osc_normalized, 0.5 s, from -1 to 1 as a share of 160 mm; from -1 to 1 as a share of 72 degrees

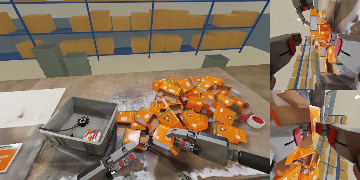R 422 -181 186, 53 77 -36, 20 30 93, 7. L 349 8 154, 56 -83 -1, 0 1 -100, 105. Base. Camera 75 -1 788, 78 0 -63, 0 -100 0

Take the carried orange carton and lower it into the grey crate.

[-0.015, 0.227, 0.006, 0.001, 0.009, 0.045, 0.87, 0.000, 0.002, 0.000, 0.000, 0.000, 0.000, -0.98, 0.000, 0.000, 0.003]
